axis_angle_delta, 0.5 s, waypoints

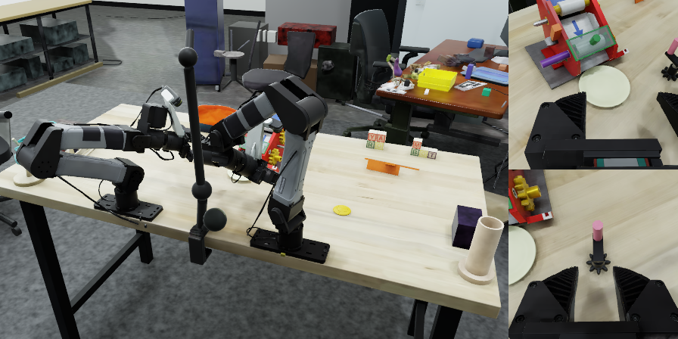R 196 -123 84, 73 -33 -59, -42 -91 -2, 44. L 227 78 131, 68 -66 -32, -70 -72 2, 93. Camera -879 -484 740, 81 31 -49, 36 -93 0

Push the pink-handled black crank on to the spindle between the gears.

right position: 0.3 -0.3 0.4; rotation: -0.74 -0.60 0.30 1.7; gripper: 4.3
left position: 0.0 0.0 0.0; gripper: 9.3
